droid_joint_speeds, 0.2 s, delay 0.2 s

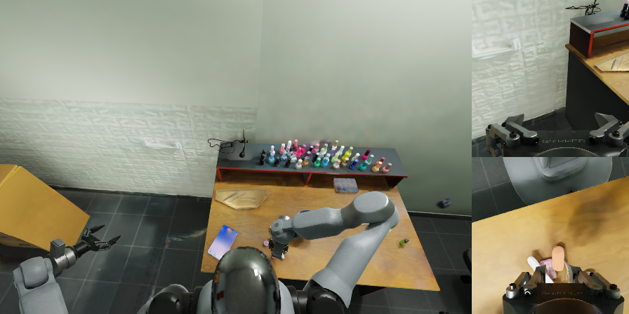R joints -136 -52 70 129 -1 -14 -51, 269 -165 61, 0 0 -100, 37 93 0, 32. L joints 135 -39 -113 -91 -41 24 75, 307 589 284, 73 -39 -57, -47 -88 0, 102. Camera -69 2 1272, 62 2 -78, 0 -100 -3

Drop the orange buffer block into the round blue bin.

[-0.05, 0.05, 0.07, 0.00, -0.04, 0.00, -0.07, 0.68, 0.00, 0.00, 0.00, 0.00, 0.00, 0.00, 0.00, 0.00]
